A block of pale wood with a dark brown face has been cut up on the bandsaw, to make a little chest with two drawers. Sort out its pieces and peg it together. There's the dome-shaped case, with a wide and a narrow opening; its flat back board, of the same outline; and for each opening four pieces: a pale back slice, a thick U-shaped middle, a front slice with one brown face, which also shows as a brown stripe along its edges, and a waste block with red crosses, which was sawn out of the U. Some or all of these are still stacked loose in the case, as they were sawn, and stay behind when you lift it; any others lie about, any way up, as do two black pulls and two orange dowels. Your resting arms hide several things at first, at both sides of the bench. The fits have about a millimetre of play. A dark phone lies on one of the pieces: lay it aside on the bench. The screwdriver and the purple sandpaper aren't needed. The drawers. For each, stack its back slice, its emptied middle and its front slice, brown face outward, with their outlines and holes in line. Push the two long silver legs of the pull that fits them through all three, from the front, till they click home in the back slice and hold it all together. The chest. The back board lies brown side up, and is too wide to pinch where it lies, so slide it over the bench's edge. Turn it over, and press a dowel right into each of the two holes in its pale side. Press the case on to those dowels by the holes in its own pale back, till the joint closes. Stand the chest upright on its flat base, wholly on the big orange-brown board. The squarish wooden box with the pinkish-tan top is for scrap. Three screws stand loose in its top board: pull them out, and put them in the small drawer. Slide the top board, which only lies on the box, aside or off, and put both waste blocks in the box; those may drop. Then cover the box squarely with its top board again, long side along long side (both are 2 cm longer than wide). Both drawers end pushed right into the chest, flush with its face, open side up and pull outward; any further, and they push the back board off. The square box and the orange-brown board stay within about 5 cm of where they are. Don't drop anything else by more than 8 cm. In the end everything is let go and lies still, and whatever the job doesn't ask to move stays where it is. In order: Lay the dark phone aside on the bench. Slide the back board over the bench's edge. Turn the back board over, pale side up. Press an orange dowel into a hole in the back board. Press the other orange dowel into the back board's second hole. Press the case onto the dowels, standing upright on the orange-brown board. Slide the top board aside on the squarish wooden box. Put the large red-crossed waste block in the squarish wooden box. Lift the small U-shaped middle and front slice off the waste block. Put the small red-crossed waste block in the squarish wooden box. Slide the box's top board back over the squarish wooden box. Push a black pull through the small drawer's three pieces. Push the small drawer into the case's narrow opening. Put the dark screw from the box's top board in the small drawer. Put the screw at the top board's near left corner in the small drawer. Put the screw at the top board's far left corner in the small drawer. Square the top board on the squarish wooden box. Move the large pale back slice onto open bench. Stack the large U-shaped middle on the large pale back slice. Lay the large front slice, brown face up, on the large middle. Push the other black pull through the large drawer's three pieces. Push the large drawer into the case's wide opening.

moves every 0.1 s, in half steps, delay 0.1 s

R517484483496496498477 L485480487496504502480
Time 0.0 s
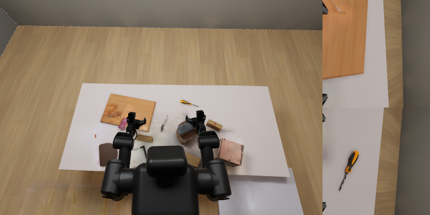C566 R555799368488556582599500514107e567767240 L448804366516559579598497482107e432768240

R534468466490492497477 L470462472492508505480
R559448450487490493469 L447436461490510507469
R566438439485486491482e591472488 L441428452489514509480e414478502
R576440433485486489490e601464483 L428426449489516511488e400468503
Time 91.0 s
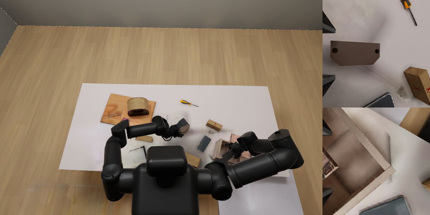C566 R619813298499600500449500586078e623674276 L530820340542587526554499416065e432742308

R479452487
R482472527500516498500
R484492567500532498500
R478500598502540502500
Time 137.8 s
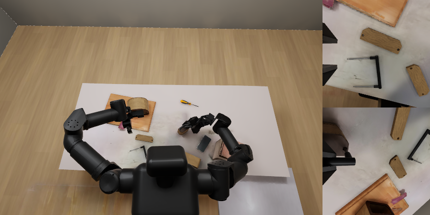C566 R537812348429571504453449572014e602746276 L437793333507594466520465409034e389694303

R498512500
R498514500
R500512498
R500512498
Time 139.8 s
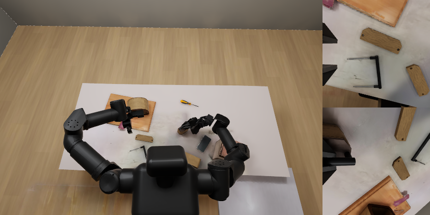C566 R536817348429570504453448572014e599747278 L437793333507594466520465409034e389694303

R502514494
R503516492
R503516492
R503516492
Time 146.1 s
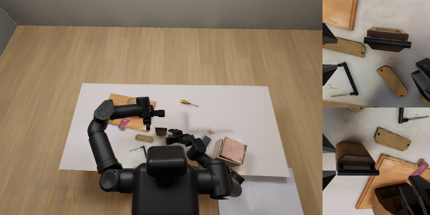C566 R511809331450577541496451587028e593758244 L472802341501594466504466406034e419702321

R607490457491492483500 L602528521500512498500
R607490455491492483492 L579524517500510500500
R607488455491492483492 L561520512500508500500
R605490453491492483492 L527512508
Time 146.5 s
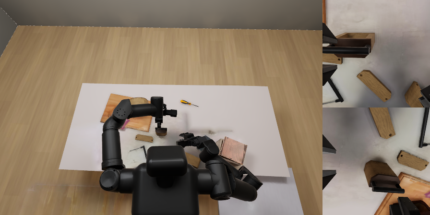C566 R533808322458585532485459590024e610744240 L491806345498594465496465406034e438707324

R605490455491492481500 L506506500
R605490455491492481500 L496502500
R605488455491492483500e565362520 L496502500e492516497
R603490453491492483500e552362523 L496502500e492518497
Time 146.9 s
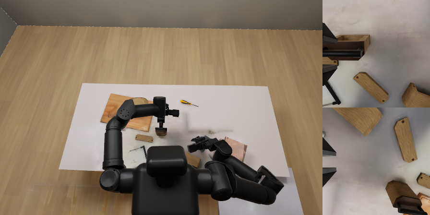C566 R554806313467591524477468592019e623724238 L493807346498594466495466406034e441708324

R562494470495492486500 L502504494
R562498464493492488500 L502502496
R585494456491492487500
R611496452489496483500
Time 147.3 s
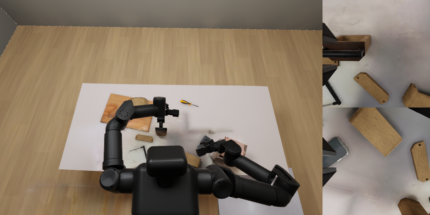C566 R570804305475595517468475591019e628708236 L493807346498594466495466406034e441710324

R611494452489496483500
R611492456491494483500
R609490457491494483500 Le494514496
R609490457491494481500 Le492516497
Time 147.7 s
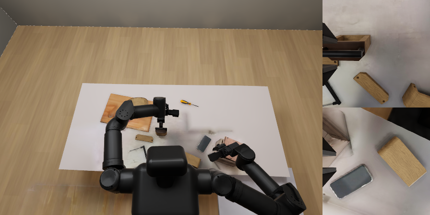C566 R591803295486599508461487591019e624706221 L493807346498594466495466406034e440711324

R605490459491494483500 L502502496
R600492459491494483500
R582494468493496486500
R561494476495498490500
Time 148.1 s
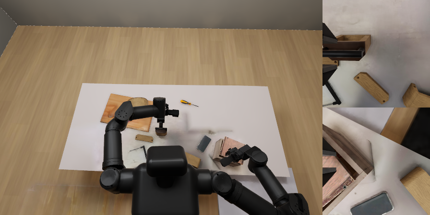C566 R612801287497600501455498589019e622702215 L493808345498594465495465406034e439712323

R533496488498498494500
R510498495
hold
hold
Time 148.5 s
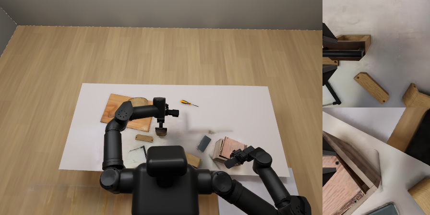C566 R617801284501600499454501589019e622701214 L493808345498594465495465406034e439713323

hold
L500516494
L499530488
L499524490
L500520494
L500522496
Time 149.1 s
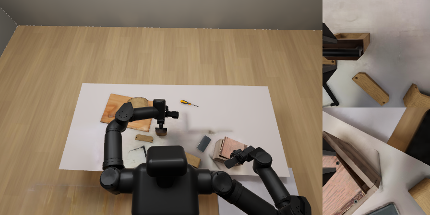C566 R617801284501600499454501589019e622700214 L493812344498594465495465406034e440715323

L499522492
L500516494
L500514496
L500516496e499522492
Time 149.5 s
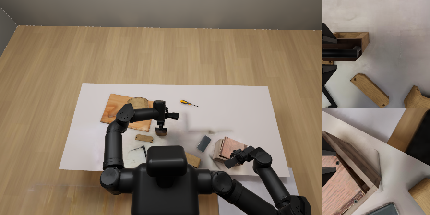C566 R617801284501600499454501589019e622700214 L492815342498594465495465406034e440717322

L500516496e499524492
L501516492
L500508498
L500502502500500500466
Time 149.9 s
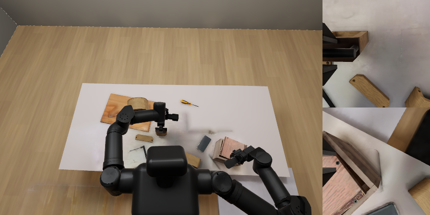C566 R617801284501600499454501589018e622700214 L492818341498594465495465406034e440721321

L500500504502500500466
L500500502502500500479
L500500502500500500487
L500500502500500500487
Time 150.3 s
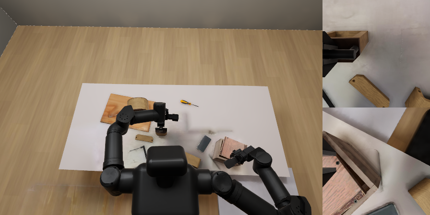C566 R617801284501600499454501589018e622700214 L492818341498594465495465406014e440721321

L498500502500500502487
hold
hold
hold
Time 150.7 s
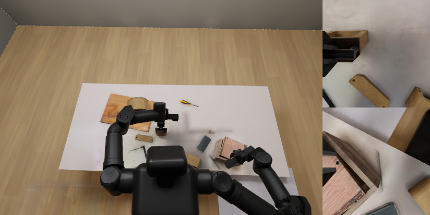C566 R617801284501600499454501589018e622700214 L492818341497594465495465406014e439720321

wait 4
L500470502
L500440502
L528454492513510487490
L551484483524520476490
L564498462526526472490
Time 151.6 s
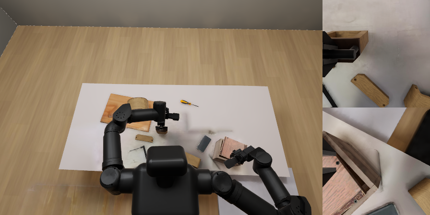C566 R617801284501600499454501589018e622700214 L495811342500596473490473404014e436717322

L567500459530528470490
L571500457530528470490
L569500455528528470490
L569500455530528470490
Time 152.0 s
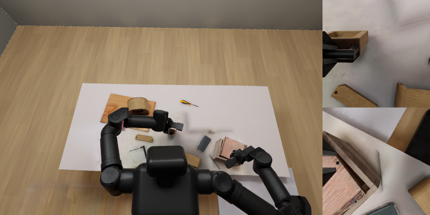C566 R617801284501600499454501589018e622700214 L508811335516598495468500405014e430721319

L567502457530528470490
L567504453528528470490
L563504456530528472490
L563504454530528472490
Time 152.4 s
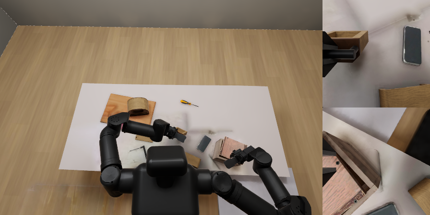C566 R617801284501600499454501589018e622700214 L521811330535593511455527415014e427725317

L565502454530528472490
L567502451530530472490
L567502451530530472490
R500514502500500500495 L565504456530528472490
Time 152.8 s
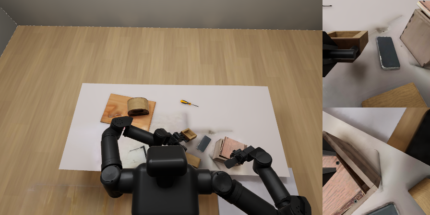C566 R617801284501600499454501589018e622701214 L536811322560576524448560439014e429730315

R500528504500500500495 L563506458530526472490
R500536502 L563506458530528474490
R500534502 L563506458530528474490e531540478
R500520500 L563504460530526474490e530544474
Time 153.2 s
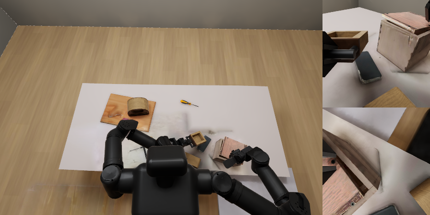C566 R617805285501600499454501589014e623701217 L548812315577559526452579463014e435734314

R502508500 L559508460526524474490
L548502467521520479490
L535502478517514485490
L519502487507508491490e507520484
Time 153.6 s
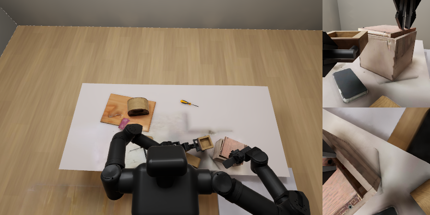C566 R617808285501600499454501589014e624702218 L560812309590537522464593490014e442741309

L507500491e495516486
L502498500
L504494500
L504494498
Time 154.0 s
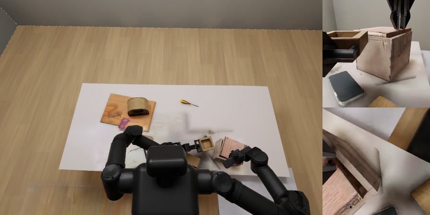C566 R617808285501600499454501589014e624702218 L561813307592535520466594493014e442744307

L504494498
L504494498
L504494498
L502496498
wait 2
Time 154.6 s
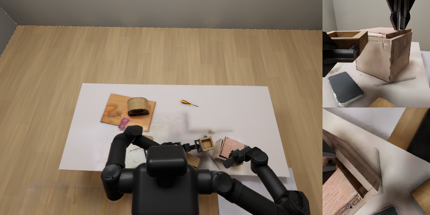C566 R617808285501600499454501589014e624702218 L562812307592535520466594493014e442744307

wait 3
R500504500
R500506500
R500504500
R500504500
R500504500
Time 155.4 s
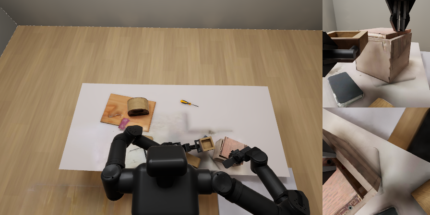C566 R617809285501600499454501589014e624702219 L562812307592534520467594493014e442744307

R500506500
R500506500
R500500500
hold
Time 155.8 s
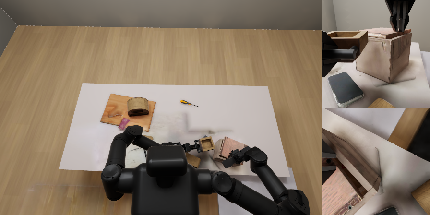C566 R617809285501600499454501589013e624702219 L562812307592534520467594493014e442744307

R500498500
R500496498
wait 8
R502504498
R502506498
R502510498
R500510500500500500487
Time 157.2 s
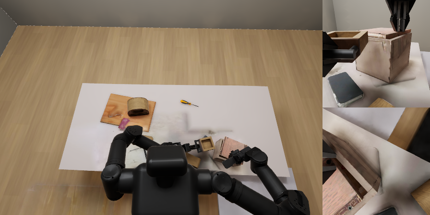C566 R617809285501600499454501589013e624702219 L562812307592534520467594493014e442744307

R502504500500500500487
R502504498500500498494
R502504498500500498494
R502504498500500500494
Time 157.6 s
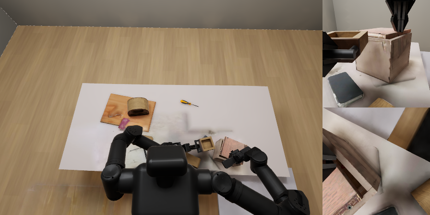C566 R617809285501600500454501589006e624702219 L562812307592534520467594493014e442744307

R502504498
R502500498
R502496498
R504496498
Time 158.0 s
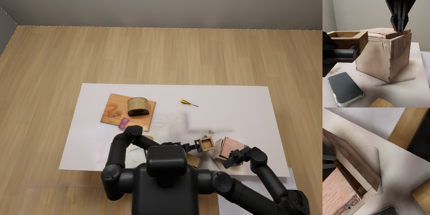C566 R617809285501600500454500589006e624702219 L562812307592534520467594493014e442744307

R500500500
R500500500
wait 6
R500496500
R500492500
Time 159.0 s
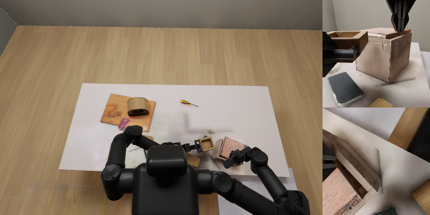C566 R618808285501600500454500589006e624702218 L562812307592534520467594493014e442744307

R500488500
R500486500
R500484502
R500484502
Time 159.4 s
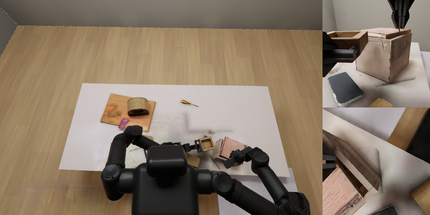C566 R617806285501600500454501589006e623701217 L562812307592534520467594493014e442744307

R500482502
R500480500
R500488502
hold
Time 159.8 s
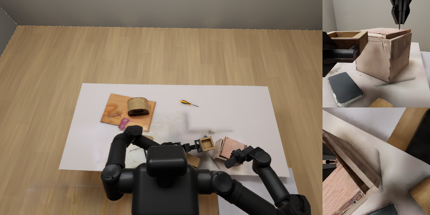C566 R617802285501600500454501589006e622701215 L562812307592534520467594493014e442744307

hold
hold
R500484500
R500470500
R477454516
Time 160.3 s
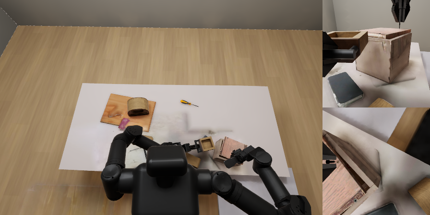C566 R617800285500600499454501589006e622701214 L562812307592534520467594493014e442744307

R452444531
R421466553
R404492565
R388504564
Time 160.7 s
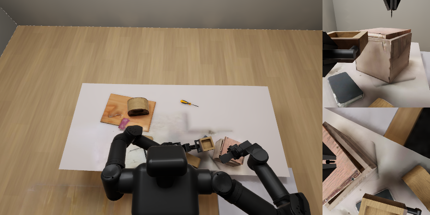C566 R607792292501600499455501590006e623701218 L562812307592534520467594493014e442744307

R388504562
R392506559
R396510559
R429538541
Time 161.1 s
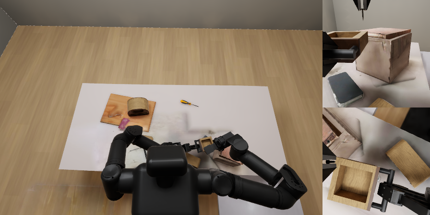C566 R585794305500600500456500590006e629702241 L562812307592534520467594493014e442744307

R461564521
R490570503
R500564496
R504538494
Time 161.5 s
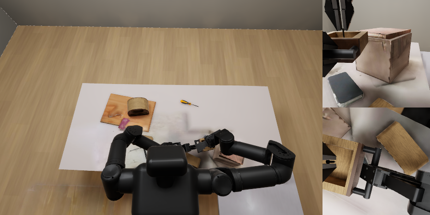C566 R576805310500600501454499589006e629698265 L562812307592534520467594493014e442744307

R504514496
R504502500
hold
hold
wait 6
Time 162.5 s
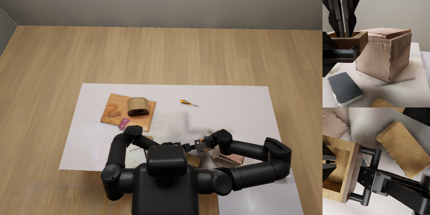C566 R577808309500600500454500589006e628698268 L562812307592534520467594493014e442744307

R500500500500500502514
R500500500500500502511
R500502502500500500508
hold
hold
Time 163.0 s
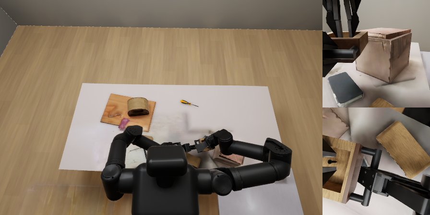C566 R577808309500600500454500589016e628698268 L562812307592534520467594493014e442744307

hold
R498484498
R500468500
R496456502
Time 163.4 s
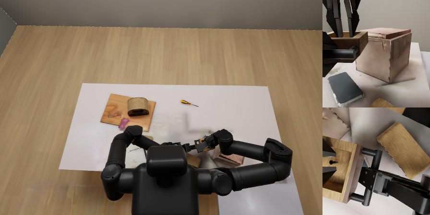C566 R577806309500600499454501589016e628698266 L562812307592534520467594493014e442744307

R496452502
R525458488
R555466476
R582484460
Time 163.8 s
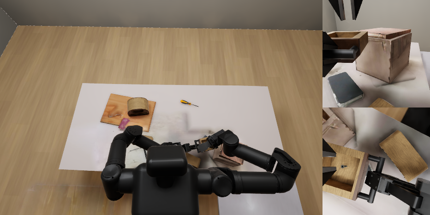C566 R579798308501600499452501588016e630699255 L562812307592534520467594493014e442744307

R597494457
R588524460
R570546469
R537552480
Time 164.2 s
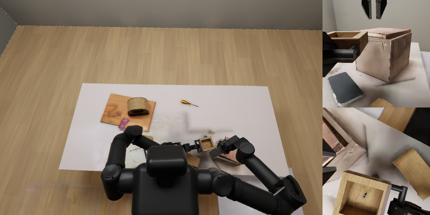C566 R598800299500600500453500588016e627705229 L562812307592534520467594493014e442744307

R513552487
R502530496
R502508498
hold
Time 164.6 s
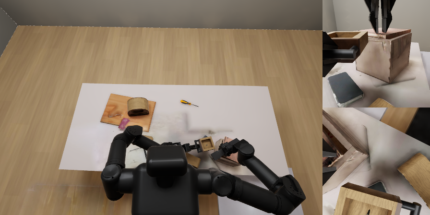C566 R601807297500600499454501589016e627705230 L562812307592534520467594493014e442744307

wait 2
R498502502
R498504502
R500506502
R502506502
R500506500
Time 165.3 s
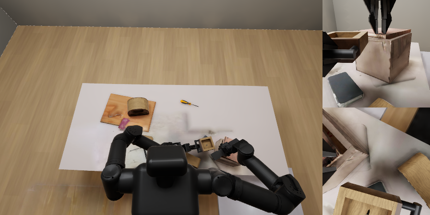C566 R601808297500600500454500589016e627705231 L562812307592534520467594493014e442744307

R500506500
R500506502
R502506502
R500500500
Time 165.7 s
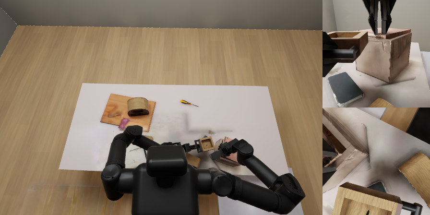C566 R601809297500600500454500589017e628705231 L562812307592534520467594493014e442744307

hold
R500498500
R500496500
hold
hold
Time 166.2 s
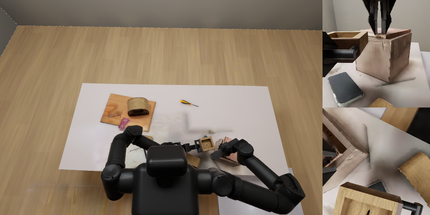C566 R601809297500600500454500589017e628705231 L562812307592534520467594493014e442744307

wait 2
R500500498
R500504498
R500506498
R500510498
R502510500500500500483
R502504500500500500482
